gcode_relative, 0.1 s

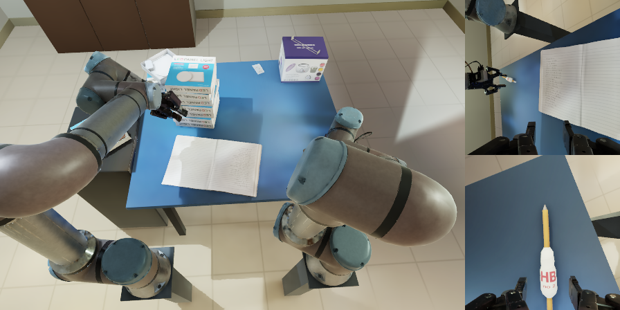R 334 -346 46, -2 3 -100, -92 40 3, 52. L 476 174 245, -13 -73 -67, 11 66 -74, 35. Camera -161 21 974, 53 -2 -85, -6 -100 -1

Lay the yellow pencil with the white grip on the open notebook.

T1 G91 G1 X-0.2 Y-1.0 Z-0.1 A-0.2 B-0.1 C0.4 S52.5
T2 G91 G1 X0.0 Y0.0 Z0.0 A0.0 B0.0 C0.0 S34.9
